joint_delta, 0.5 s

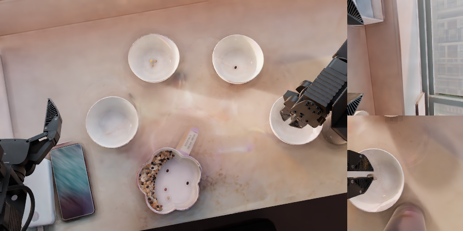R joints -68 -64 96 -120 -162 -22 -68, 360 -241 70, 1 0 -100, -77 -64 -1, 11. L joints 22 23 13 -136 26 39 -3, 474 296 211, 94 -14 -31, -15 -99 -1, 108. Camera 208 54 998, 22 -4 -98, -18 -98 0

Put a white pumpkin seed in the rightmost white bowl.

R558521487557525529529515
